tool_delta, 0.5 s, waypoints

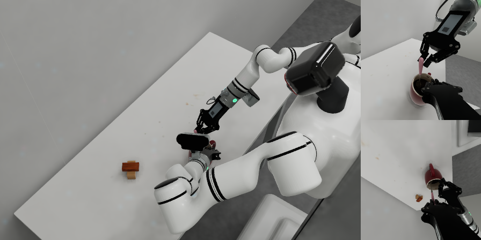R 60 1034 725, -60 72 -34, 47 -1 -88, 11. L 106 1113 702, 31 63 71, 95 -19 -25, 6. Camera 1199, 0 80 60, 100 0 0

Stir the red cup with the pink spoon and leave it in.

R513501516495484507489 L500500500500500500494
